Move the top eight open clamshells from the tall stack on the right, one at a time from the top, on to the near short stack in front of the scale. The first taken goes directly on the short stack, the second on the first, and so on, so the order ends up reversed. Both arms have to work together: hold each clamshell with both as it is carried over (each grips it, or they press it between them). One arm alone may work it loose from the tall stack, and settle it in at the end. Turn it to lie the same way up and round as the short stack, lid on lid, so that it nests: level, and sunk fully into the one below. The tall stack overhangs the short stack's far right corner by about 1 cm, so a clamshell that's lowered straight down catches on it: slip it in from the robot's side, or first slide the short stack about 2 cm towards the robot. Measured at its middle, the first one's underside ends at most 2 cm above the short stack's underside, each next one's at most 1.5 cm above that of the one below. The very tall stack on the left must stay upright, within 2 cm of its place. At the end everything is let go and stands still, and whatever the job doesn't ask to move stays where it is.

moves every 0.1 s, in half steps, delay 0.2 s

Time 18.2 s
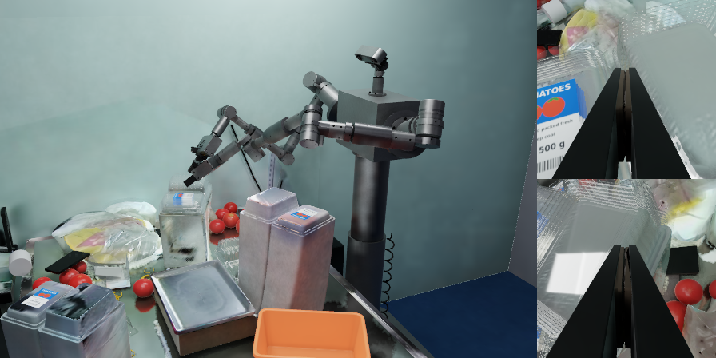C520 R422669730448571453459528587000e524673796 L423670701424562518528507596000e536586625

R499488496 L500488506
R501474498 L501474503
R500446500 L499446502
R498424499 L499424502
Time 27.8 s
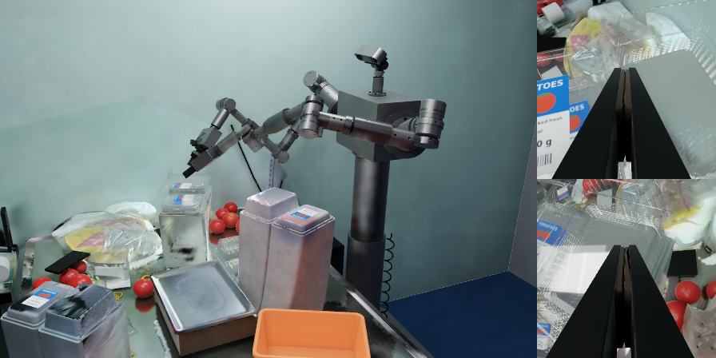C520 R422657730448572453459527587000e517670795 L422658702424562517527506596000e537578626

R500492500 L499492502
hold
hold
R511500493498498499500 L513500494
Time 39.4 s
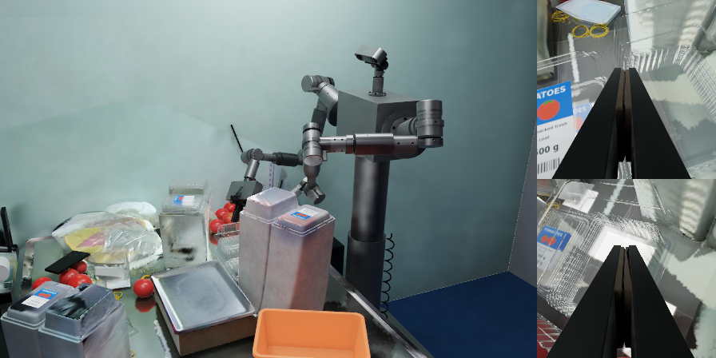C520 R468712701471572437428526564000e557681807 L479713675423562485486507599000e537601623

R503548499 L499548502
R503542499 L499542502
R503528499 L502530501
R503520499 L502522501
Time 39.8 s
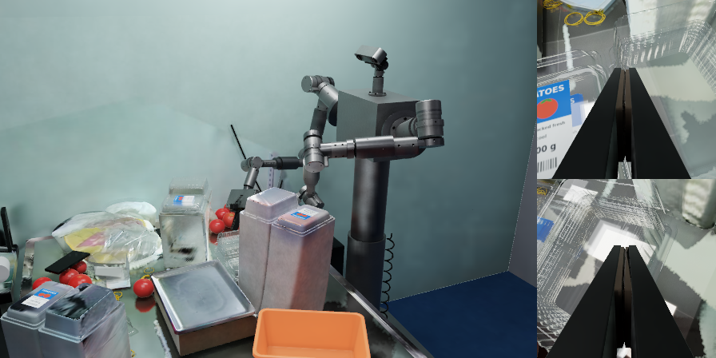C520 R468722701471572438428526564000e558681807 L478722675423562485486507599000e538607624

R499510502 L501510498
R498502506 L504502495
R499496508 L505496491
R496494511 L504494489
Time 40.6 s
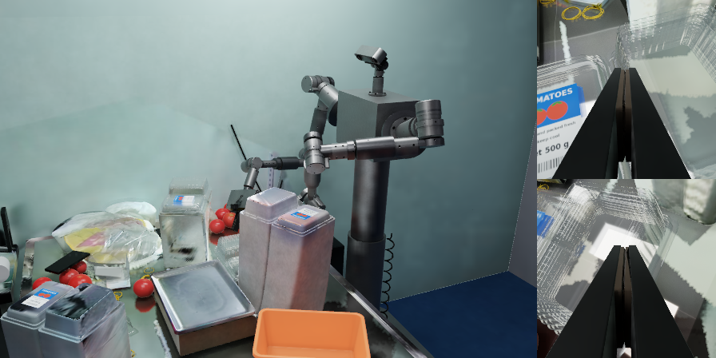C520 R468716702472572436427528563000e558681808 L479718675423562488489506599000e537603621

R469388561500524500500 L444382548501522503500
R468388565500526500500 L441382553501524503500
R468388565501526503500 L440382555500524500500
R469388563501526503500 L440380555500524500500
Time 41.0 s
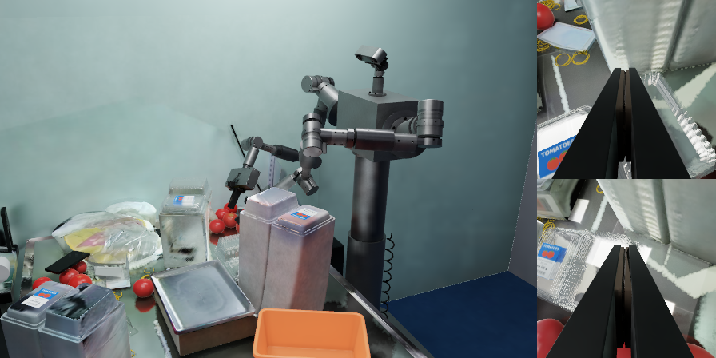C520 R463693714463572441439529574000e554681807 L469695684422562500505506600000e536587617

R453392560499524502500 L428388553502524501500
R440398555499522502500 L415396548502522501500
R410424542502518501500 L393420536501516503500
R387446530502512501500 L375442529501510503500
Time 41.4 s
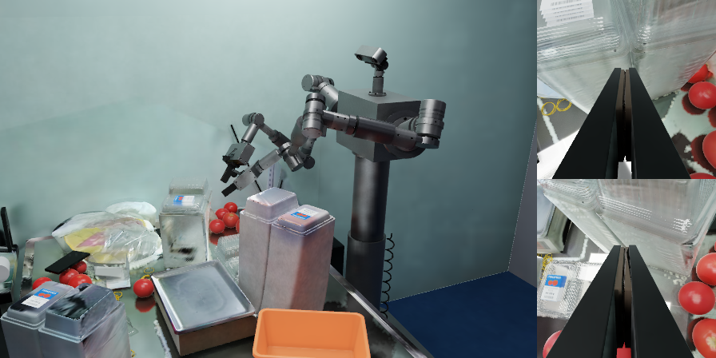C520 R453671727452572449454528584000e543679803 L455673696424563514524507597000e538575616

R388470517499506502500 L384474516
R395488507 L397494508
R428498504 L431502503
R454498503 L459504502
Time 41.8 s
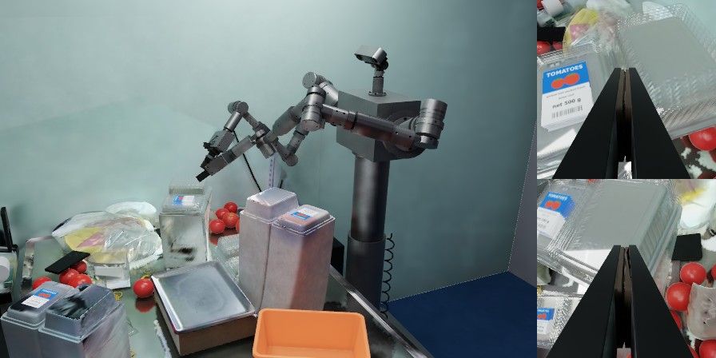C520 R431665731449572452458528586000e527675800 L430664700424562518528507596000e538573621

R480500501 L482504502
R496500501 L496502501
hold
hold
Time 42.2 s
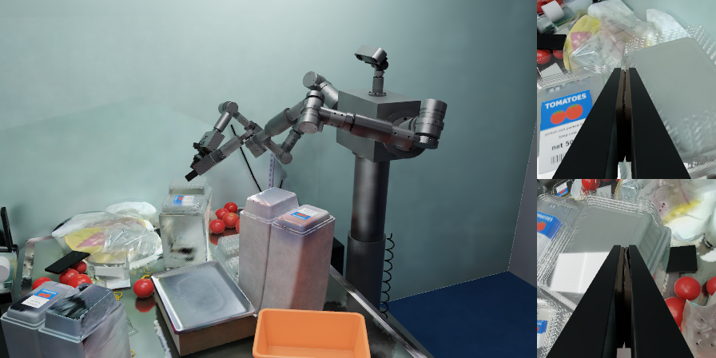C520 R425664732449572452458528587000e522673799 L425664700423562518528506596000e538576626

hold
R496512499 L496512499
R494522500 L496524501
R492534497 L492536504
R491542497 L489542507
R494530494 L494530511
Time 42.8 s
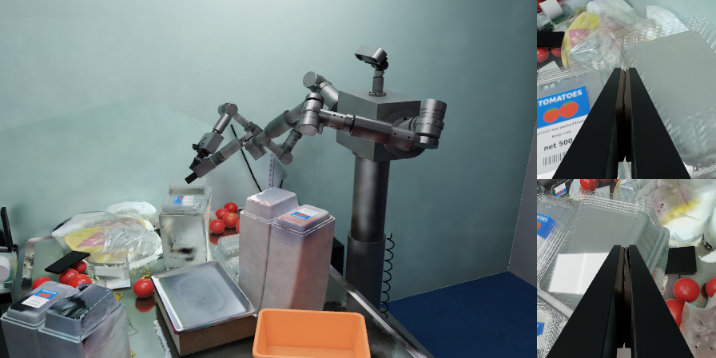C520 R423668732448571452458528587000e523673800 L424668700424562518528506596000e537579627

R497514490 L500516513
R500504489 L500506511
R501502492 L500502511
R499488496 L500486506
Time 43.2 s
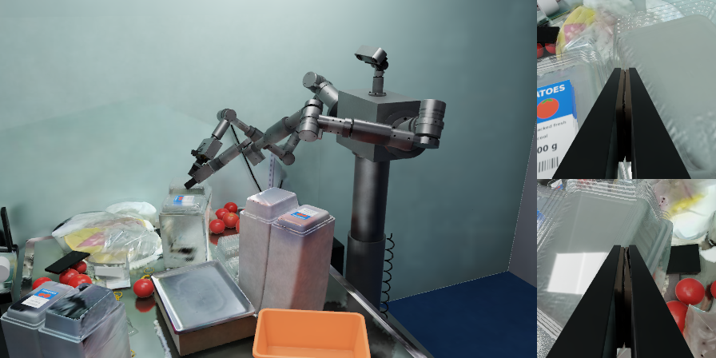C520 R423672730449571453458527587000e524674799 L423673702424562518528506596000e537583630

R501474498 L501474503
R501446498 L499446502
R499424497 L499426502
R499434497 L499434502
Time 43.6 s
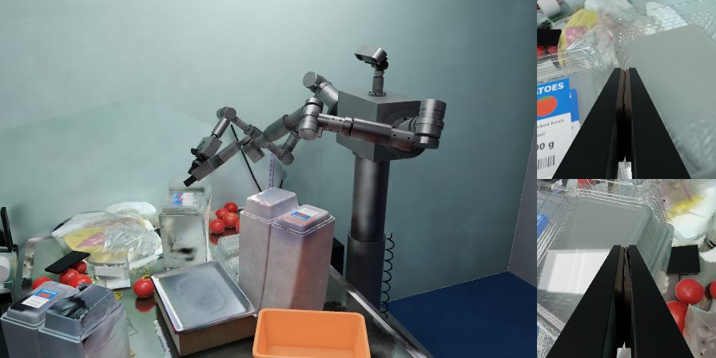C520 R423667730449572453459527587000e521672798 L423668702424563517527507596000e538580630

R498454499 L500454500
R499478497 L499478502
R499494497 L499492502
hold
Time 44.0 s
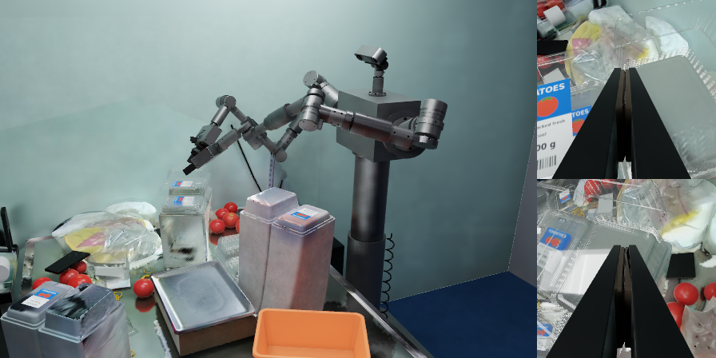C520 R422657730448572453459527587000e515669796 L422657702423562517527507596000e538574628

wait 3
R511498493 L512500496
R520500490500496500500 L523500489500498500500
R543500475500490500500 L549500477500492500500
R564500464500488500500 L571498468500488500500
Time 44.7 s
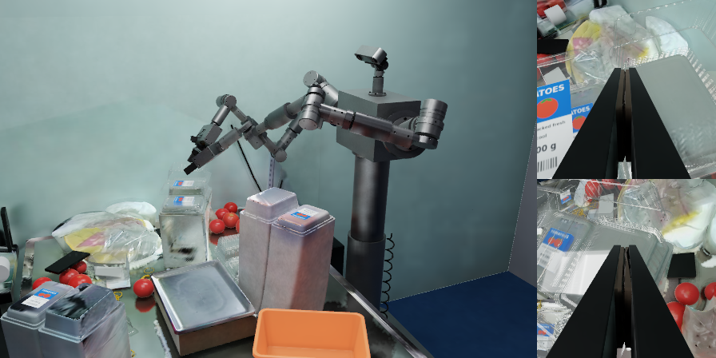C520 R424657729449572453458527587000e516670795 L425658701424562517526506596000e539572626

R585500452500484500500 L593496455498486499500
R599500444501480498500 L610496448500484500500
R603500439501480498500 L615496446499482502500
R605500438498480499500 L616496444497482501500
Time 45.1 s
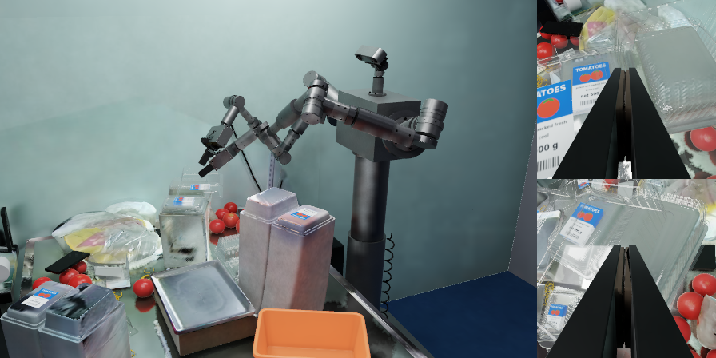C520 R443657718456572447447527581000e523673793 L447658690422563506512506599000e540565616

R603510439498480499500 L613504447500482500500
R600520440500480500500 L610514448500482500500
R582546449500482500500 L589544460498484499500
R562570458500484500500 L568568469499486502500
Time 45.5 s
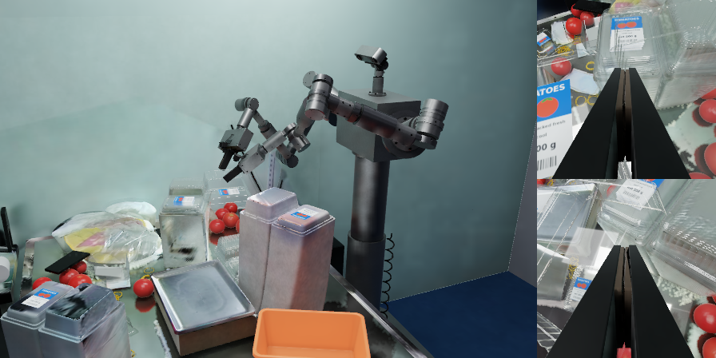C520 R462659707463572442437527573000e531675792 L469660680422563496500506600000e541563611

R537602473499488497500 L544602484500490500500
R518624485499490497500 L524626494498494499500
R506634494501492498500 L511636500500494500500
R503636497501494498500 L506638502500494500500
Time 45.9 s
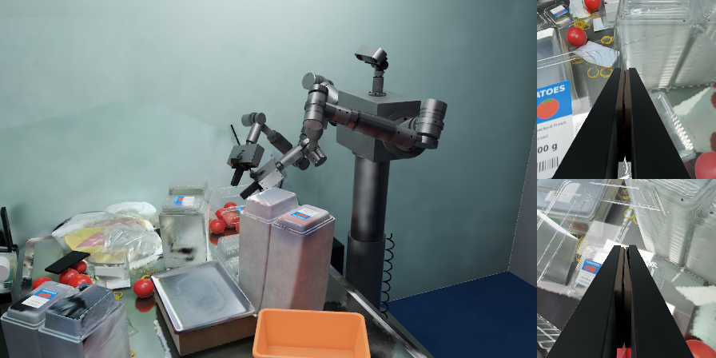C520 R469679701468572439431526567000e544679798 L479680675423562489490506599000e538574614

R501616498498494499500 L505620504
R501598498 L505602504499498497500
R501564498 L501568503
R503538499501498498500 L503542503
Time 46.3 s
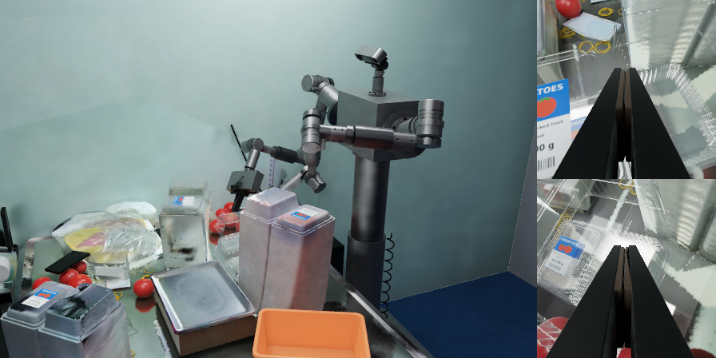C520 R469704701470572437428526564000e553681805 L479705675423563486487507599000e536591621

R503516499 L501518503
R503504497 L501506503
hold
hold
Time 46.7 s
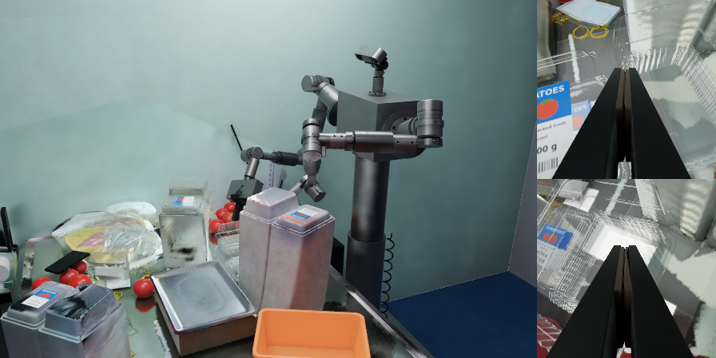C520 R469709701471573437427526564000e555681807 L480710676424563485487507599000e536597623

hold
hold
hold
L497498501
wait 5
R499508497 L497508503
R499518497 L496518501
R499534496 L496534501
R498546495 L496546501
R501544498 L499546502
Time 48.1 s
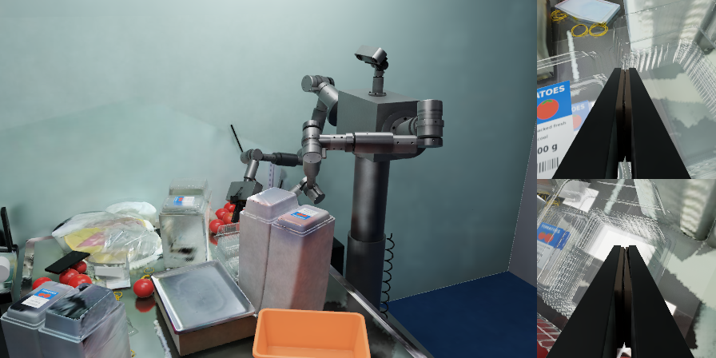C520 R468713701471572437427526564000e556681807 L479714675424563485487507599000e537600624

R503540499 L501542503
R503530499 L499530502
R503520499 L499520502
R499508502 L501510498
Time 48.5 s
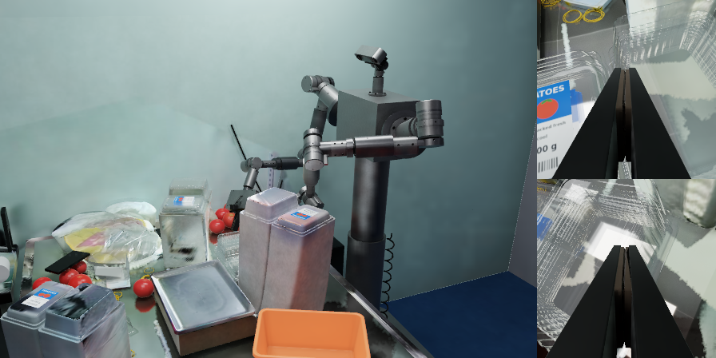C520 R468722701471573437427526564000e557681808 L479722675424563486487507599000e538606625

R499502504 L505502493
R497496508 L505496491
R496494511 L504494489
R495468515 L501468492
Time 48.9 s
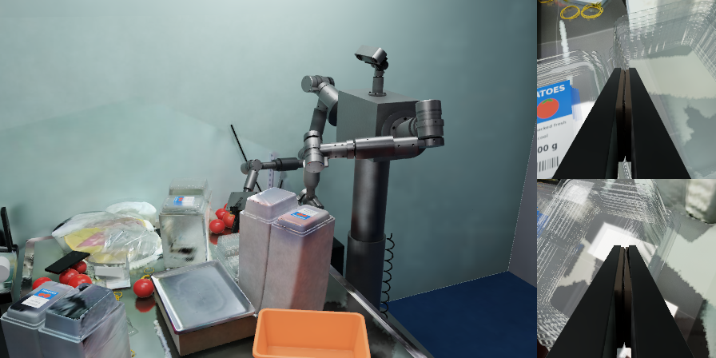C520 R468722700472572437427527563000e557681808 L479723675423563486488507599000e538606625

R495444515500502500500 L495442496
R484416533500512500500 L475412516501510503500
R475398553500518500500 L459396536501518503500
R469392563501522503500 L444384548499522502500
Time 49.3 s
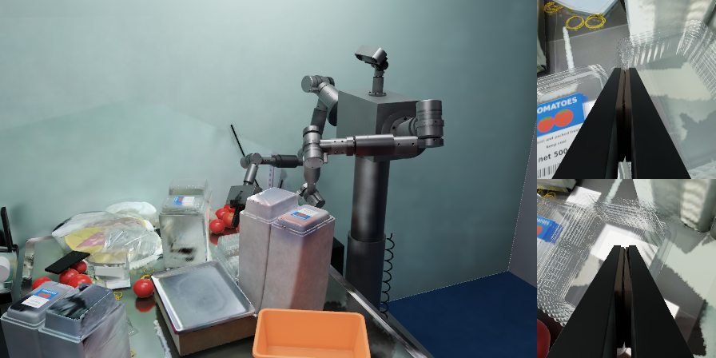C520 R467708706470572437431529566000e556681809 L477710677423563491493506600000e537596621

R469392568501526503500 L440384555500526500500
R467390567500526500500 L437384556502526501500
R467390567500526500500 L438382554501524503500
R453396560501524503500 L426392552499524502500
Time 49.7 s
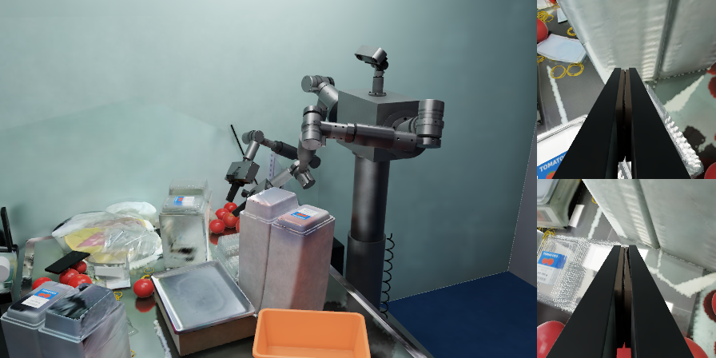C520 R461688718460572443443528577000e552680807 L467689688423563504510506599000e537582617

R438404554501522503500 L412398549499522502500
R409426541500518500500 L391424537502516501500
R387446530499514502500 L375446527502510501500
R390472518499508502500 L384474516
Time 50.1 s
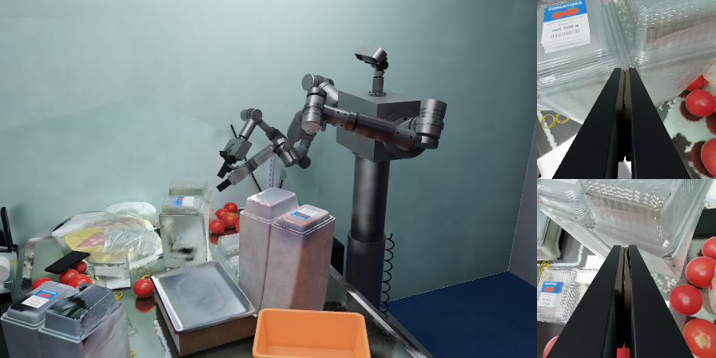C520 R448668729451572451455528585000e539678803 L448668698424562517526506596000e538572618

R397490508 L399494508
R428498504 L431502503
R457498502 L460504500
R480500501 L483504500
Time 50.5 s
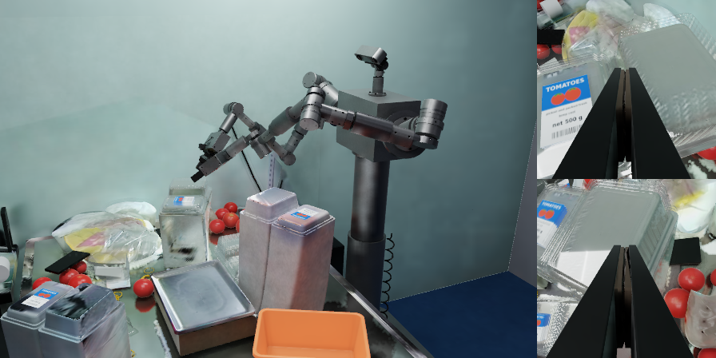C520 R427665732448571453459528587000e525674800 L427664700423562518528506596000e538574625

R494500500 L496502499
hold
hold
R497512501 L496512499
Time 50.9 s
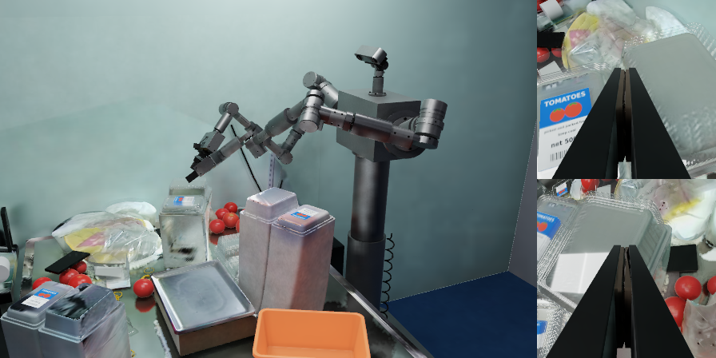C520 R425665732449572453459528587000e523673800 L425665700424562518528506596000e538576627

R493524502 L491522501
R492536499 L490536503
R491542497 L488542504
R494530494 L492532510
R496514492 L498516512
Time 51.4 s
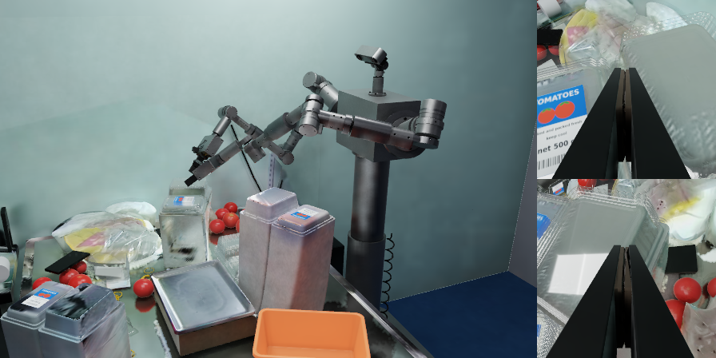C520 R423671731448571453459528587000e524674800 L423671701424562518528506596000e537580629

R499506491 L500506513
R499502491 L498500510
R499486496 L502488507
R500474500 L501474503
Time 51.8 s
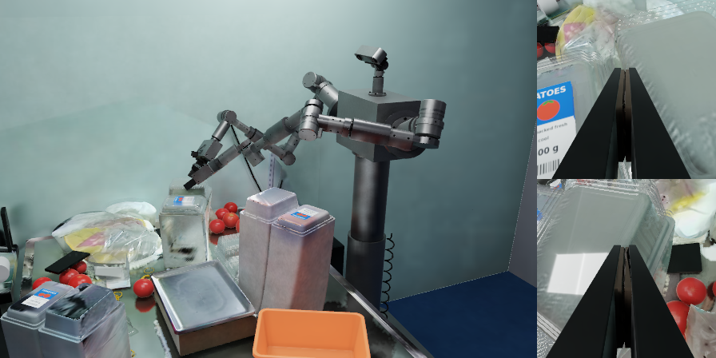C520 R422673730448571453459527587000e525674800 L422674702424562517527507596000e537583632

R500448500 L500446500
R498424499 L500424500
R499434497 L499434502
R498454499 L497452501
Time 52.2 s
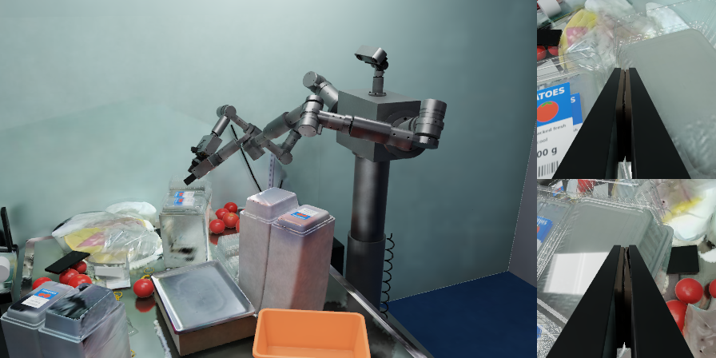C520 R422664730449572453459527587000e520672798 L422664702424563517527507596000e538579631

R500478500 L499478502
R501492498 L499492502
R500500500
hold
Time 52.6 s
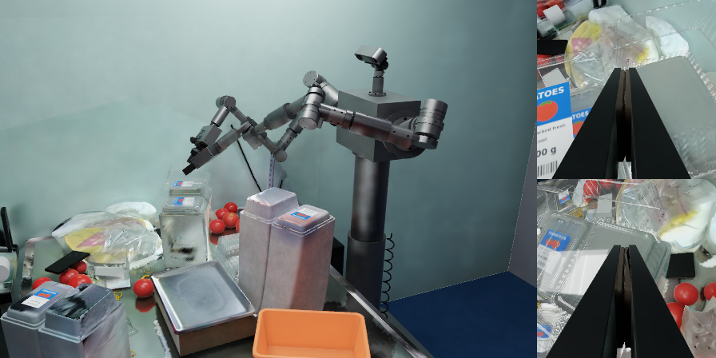C520 R422658730448572453459527587000e516670797 L422658702424563517527506596000e538573629

R509500493500496500500 L510500495
R519500488 L522500491500498500500
R543498475500492500500 L547498476500492500500
R562500465500488500500 L567498467500488500500
R583500453500484500500 L588496455499486502500
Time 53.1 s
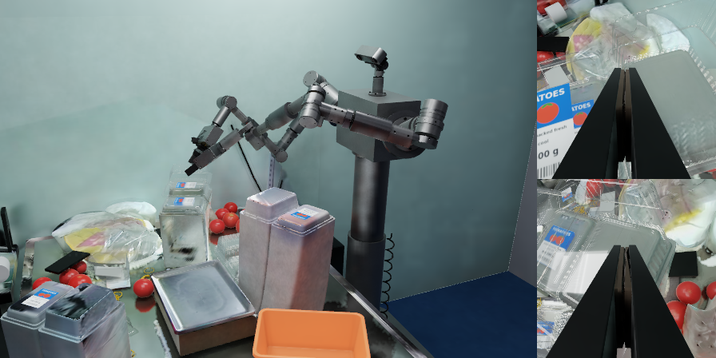C520 R428658727450572451455527585000e518671796 L430659699423563514522506597000e539569624

R597500443500482500500 L607496449499484502500
R603500439500480500500 L613496445498482499500
R605502438499480497500 L611494444500482500500
R603508439499480497500 L611504446499482502500
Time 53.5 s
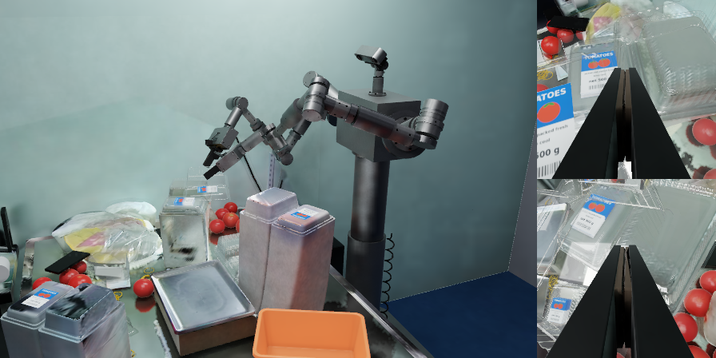C520 R445658717456572446446526580000e524673794 L449659689422563504511506599000e540563616

R601514438500480500500 L609510446499482502500
R583542447500482500500 L591538459500486500500
R565564455498484499500 L571562468500486500500
R541596470498486499500 L547598481498490499500
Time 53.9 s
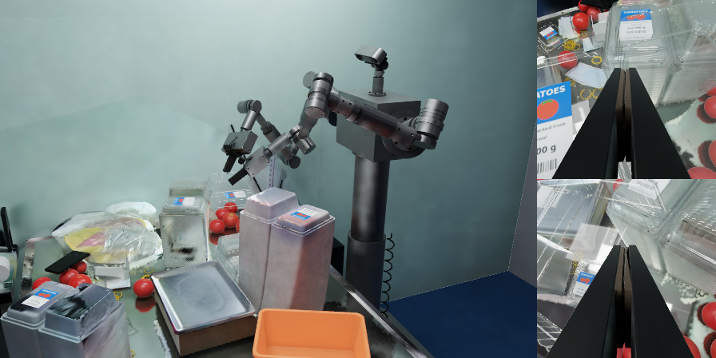C520 R464662705464572441436526572000e534676793 L472663678422563494497506600000e541563612

R523620483501488498500 L527620491498492499500
R511632493501492498500 L513632498
R501632496499494497500 L505636504500496500500
R501614498 L503618503501496498500
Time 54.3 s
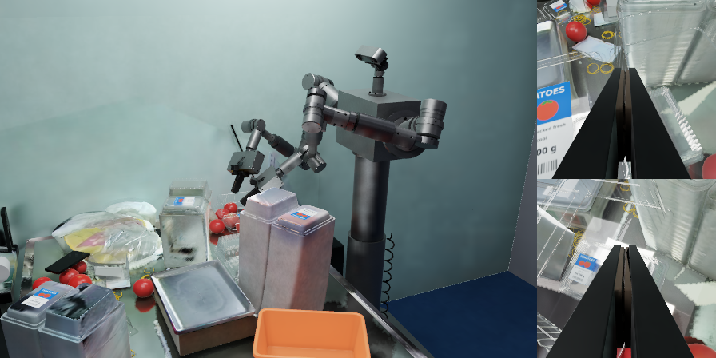C520 R469686701468572438430526566000e547680800 L478686675423562488490507599000e538577617

R501594498499496497500 L505598504501496498500
R503562497 L503566503
R503538499 L503542503
R501514498 L499518502
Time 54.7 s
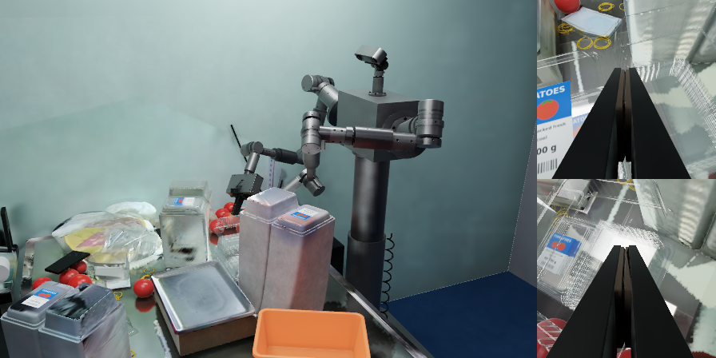C520 R469707701471573437428527564000e554681806 L479707675423563486487506599000e536592622

R503502497 L501504503
hold
hold
hold
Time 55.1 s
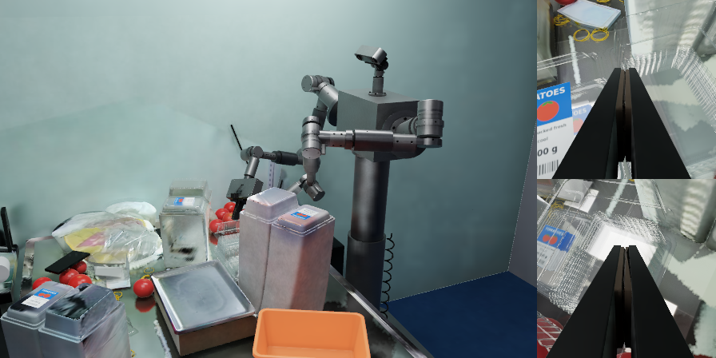C520 R469708701471573437428527564000e555681807 L479709675424563486487506599000e536596623

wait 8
R501510498 L497508501
R499520497 L496518501
R499536496 L496536501
R499546496 L497548501
R501546496 L499548502
R503542499 L501542503
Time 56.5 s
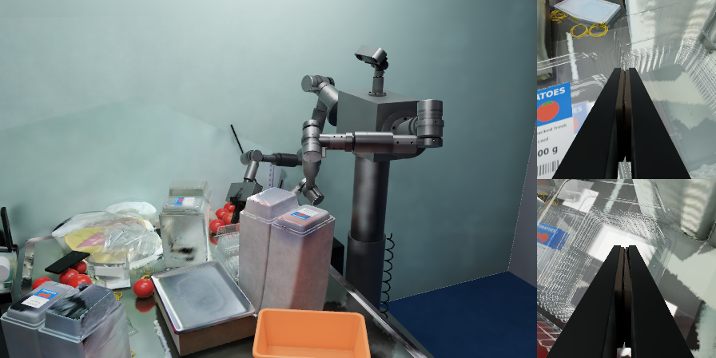C520 R468715701471572437428527564000e556681807 L478715675423563486487506599000e537600624

R503528499 L501530503
R503518499 L501520503
R500508500 L501510498
R499502504 L502502494
